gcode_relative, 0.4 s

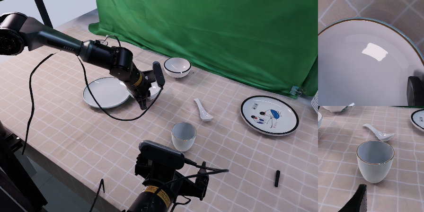R 170 -266 145, 92 15 -36, 18 -98 5, 99. L 379 -16 52, 45 -2 -90, -64 -70 -31, 5. Camera -111 -401 604, 60 41 -69, 57 -82 0

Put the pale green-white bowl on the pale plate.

T2 G91 G1 X-24.5 Y44.4 Z6.1 A0.2 B0.3 C3.7 S0.0
